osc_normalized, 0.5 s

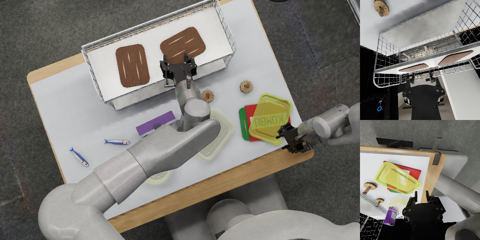R 197 -221 74, -5 29 -96, -99 -10 3, 29. L 520 -1 245, 71 -10 -70, 26 96 14, 49. Camera 285 88 1378, 7 -3 -100, -38 -92 0

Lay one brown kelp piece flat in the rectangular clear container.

[0.000, 0.000, 0.000, 0.000, 0.000, 0.000, 0.17, 0.302, -0.107, 0.039, -0.103, -0.049, 0.284, -0.41]
